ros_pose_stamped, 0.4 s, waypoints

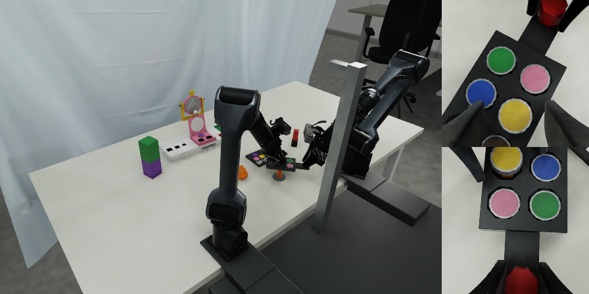R 88 -131 69, 36 34 -87, 69 -72 1, 20. L 141 -57 78, -16 -50 -85, -96 29 1, 41. Camera -481 634 722, 69 -48 -54, -58 -82 0
right_pose: {position: {x: 0.0877, y: -0.1314, z: 0.0694}, orientation: {x: -0.896, y: -0.361, z: -0.240, w: 0.093}}
right_gripper: {position: 0.0199}
left_pose: {position: {x: 0.1413, y: -0.0566, z: 0.0777}, orientation: {x: 0.573, y: -0.772, z: 0.160, w: 0.225}}
left_gripper: {position: 0.0413}

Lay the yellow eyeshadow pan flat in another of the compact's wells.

right_pose: {position: {x: 0.0874, y: -0.1312, z: 0.0694}, orientation: {x: -0.898, y: -0.362, z: -0.236, w: 0.089}}
right_gripper: {position: 0.0076}
left_pose: {position: {x: 0.1401, y: -0.0583, z: 0.0757}, orientation: {x: 0.572, y: -0.773, z: 0.161, w: 0.222}}
left_gripper: {position: 0.0395}
